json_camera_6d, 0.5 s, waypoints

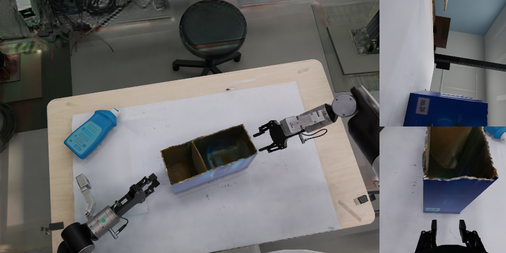R 217 45 1020, -77 38 52, -34 -92 17, 39. L -108 161 985, 76 -59 27, -8 -50 -86, 40. Camera 1057, 0 -36 -93
{"right": {"position": [0.217, 0.045, 1.020], "rotation": [-0.542, 0.044, -0.839, -0.343, -0.923, 0.173], "gripper": 0.039}, "left": {"position": [-0.108, 0.161, 0.985], "rotation": [-0.649, -0.630, 0.427, -0.081, -0.501, -0.862], "gripper": 0.040}}

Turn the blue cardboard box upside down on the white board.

{"right": {"position": [0.182, 0.059, 1.014], "rotation": [-0.542, 0.042, -0.839, -0.339, -0.925, 0.173], "gripper": 0.039}, "left": {"position": [-0.073, 0.153, 0.994], "rotation": [-0.648, -0.631, 0.426, -0.079, -0.501, -0.862], "gripper": 0.039}}
